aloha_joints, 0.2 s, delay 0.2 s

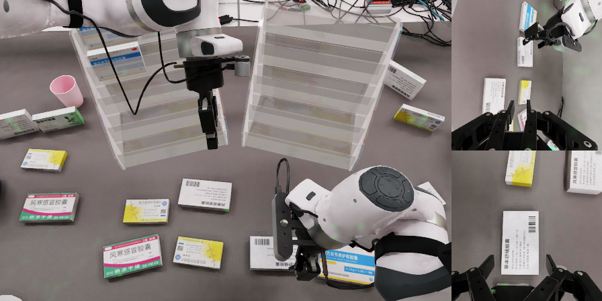R joints 29 11 31 -159 -16 181 -13, 162 -120 54, 1 24 -97, 100 -2 1, 88. L joints -21 35 -25 -87 -17 93 48, 347 51 221, -65 -8 -76, -76 0 65, 25. Camera -23 2 799, 52 3 -86, 0 -100 -4
[-0.363, 0.609, -0.441, -1.512, -0.293, 1.619, 0.831, 0.29, 0.513, 0.191, 0.545, -2.773, -0.274, 3.153, -0.223, 1.00]

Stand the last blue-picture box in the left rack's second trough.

[-0.365, 0.609, -0.440, -1.512, -0.292, 1.625, 0.829, 0.28, 0.722, 0.290, 0.336, -2.729, -0.292, 3.235, -0.198, 1.00]
